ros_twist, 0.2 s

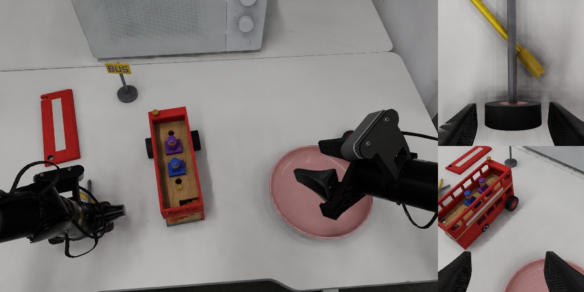R 256 -217 228, 57 60 -56, 70 -72 -6, 61. L 255 178 33, 25 6 -97, 18 -98 -1, 59. Camera 0 -54 693, 53 -4 -85, -7 -100 0

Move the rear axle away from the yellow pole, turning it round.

right_twist: {linear: {x: 0.000, y: 0.000, z: 0.000}, angular: {x: 0.00, y: 0.00, z: 0.00}}
right_gripper: {position: 0.060}
left_twist: {linear: {x: 0.001, y: 0.000, z: -0.003}, angular: {x: 0.00, y: 0.00, z: 0.00}}
left_gripper: {position: 0.060}
